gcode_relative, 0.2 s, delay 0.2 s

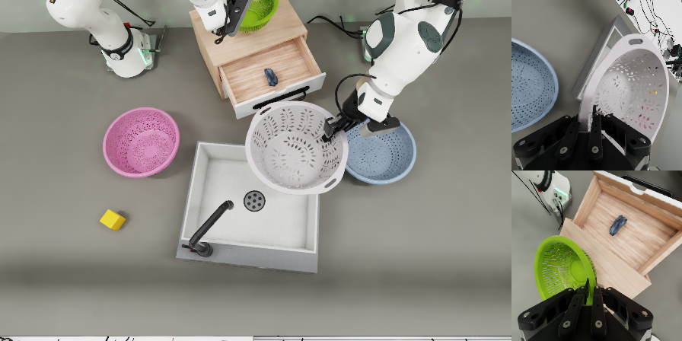R 86 -68 293, -40 23 -89, 75 -47 -46, 11. L 458 206 232, 19 -43 -88, 37 -81 47, 15. Camera 843 23 1026, -34 -3 -94, 1 100 -4

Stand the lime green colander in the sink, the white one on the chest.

T1 G91 G1 X20.1 Y-7.5 Z0.1 A0.1 B0.0 C-3.4 S0.5
T2 G91 G1 X0.0 Y0.0 Z0.0 A0.0 B0.0 C0.0 S0.1
